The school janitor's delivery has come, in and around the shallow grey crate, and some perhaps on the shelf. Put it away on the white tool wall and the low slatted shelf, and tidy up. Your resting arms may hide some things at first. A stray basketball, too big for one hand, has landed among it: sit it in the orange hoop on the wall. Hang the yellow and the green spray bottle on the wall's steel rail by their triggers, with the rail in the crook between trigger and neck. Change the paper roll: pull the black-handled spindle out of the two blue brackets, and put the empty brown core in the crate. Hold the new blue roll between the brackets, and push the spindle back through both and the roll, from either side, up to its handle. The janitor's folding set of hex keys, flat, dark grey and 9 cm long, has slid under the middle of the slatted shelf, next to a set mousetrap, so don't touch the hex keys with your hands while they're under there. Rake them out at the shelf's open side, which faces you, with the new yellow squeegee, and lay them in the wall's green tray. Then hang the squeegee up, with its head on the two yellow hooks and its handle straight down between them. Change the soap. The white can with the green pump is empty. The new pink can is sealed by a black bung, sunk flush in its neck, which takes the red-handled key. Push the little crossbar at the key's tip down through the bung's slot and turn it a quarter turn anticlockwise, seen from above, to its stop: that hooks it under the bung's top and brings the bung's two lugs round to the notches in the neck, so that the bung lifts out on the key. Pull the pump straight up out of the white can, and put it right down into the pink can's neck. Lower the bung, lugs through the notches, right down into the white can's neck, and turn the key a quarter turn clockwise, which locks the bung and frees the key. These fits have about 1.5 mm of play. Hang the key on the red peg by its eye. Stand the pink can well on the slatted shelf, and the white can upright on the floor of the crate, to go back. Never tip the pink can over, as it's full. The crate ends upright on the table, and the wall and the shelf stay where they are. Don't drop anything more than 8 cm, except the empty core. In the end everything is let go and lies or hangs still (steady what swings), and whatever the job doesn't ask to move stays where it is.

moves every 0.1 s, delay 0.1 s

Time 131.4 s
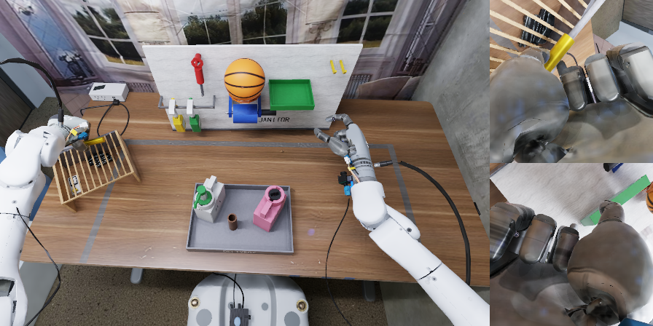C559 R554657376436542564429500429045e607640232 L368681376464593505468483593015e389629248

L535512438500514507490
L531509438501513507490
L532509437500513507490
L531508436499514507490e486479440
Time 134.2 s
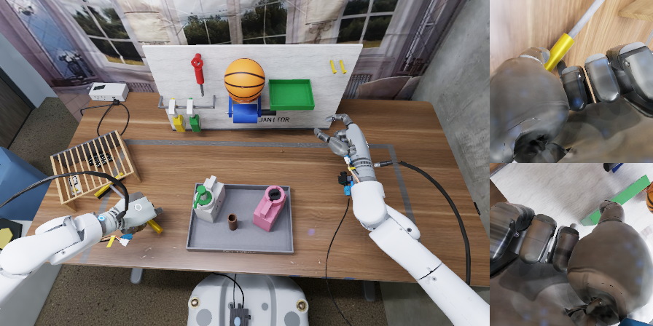C559 R554657376436542564429500429045e607640232 L419704323471593523554496584015e376621215

L485501526
L487502522e506512516
L489502520501500501490e506513514
L493503516
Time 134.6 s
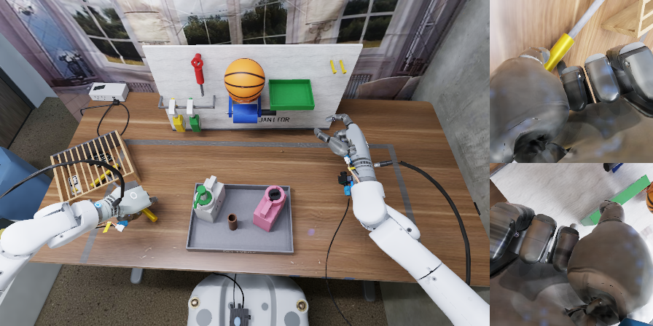C559 R554657376436542564429500429045e607640232 L414705331469592524554496584015e377623221

L495505512501500501490
L497509507502500502490
L499512505502500502490
L500514503502500501490
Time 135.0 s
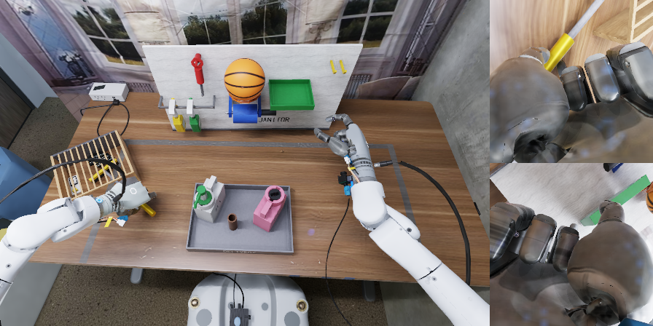C559 R554657376436542564429500429045e607640232 L411709336466590526554496584015e379627224

L500514502502500502490
L500508501
L502504499
L502502499
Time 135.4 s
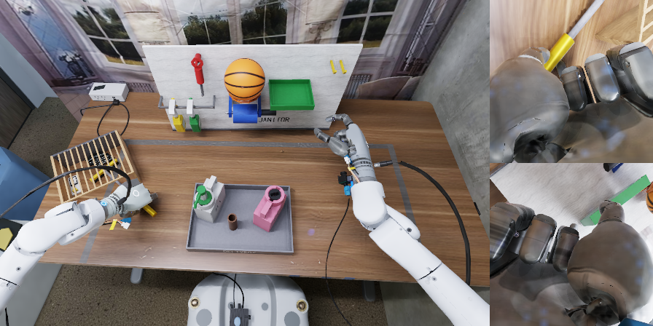C559 R554657376436542564429500429045e607640232 L411712337464589528554495584015e380628223

L502502498
L502502498
L501502498
L501502498
L501501498
L501501499
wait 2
L500501499500500500523
L500501499500500500523
L500501499499500500516
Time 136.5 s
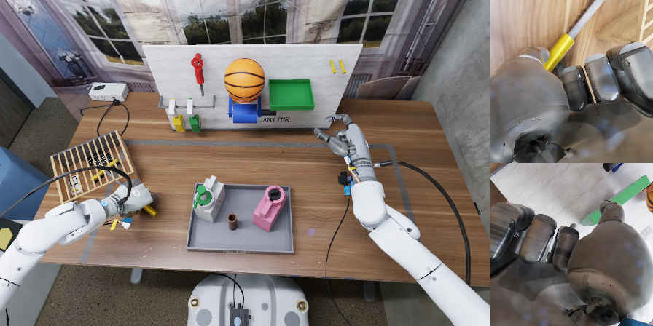C559 R554657376436542564429500429045e607640232 L412712336465589528554495584030e380628223

L499498502
L499498502
L499498502
L499498502
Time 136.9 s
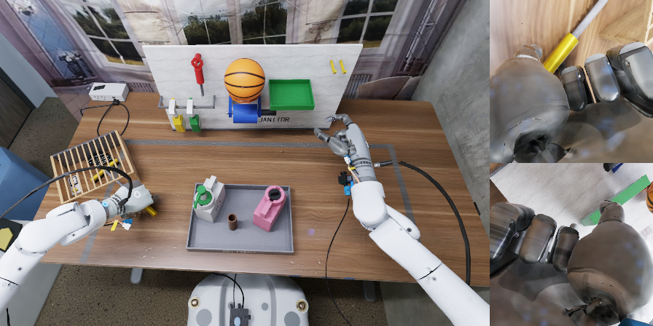C559 R554657376436542564429500429045e607640232 L412712336465590527554496584032e380629223

L505498497502497505500
L510497493504493510500
L519501487504493511500
L520505485504493511500
L515504490502497506500
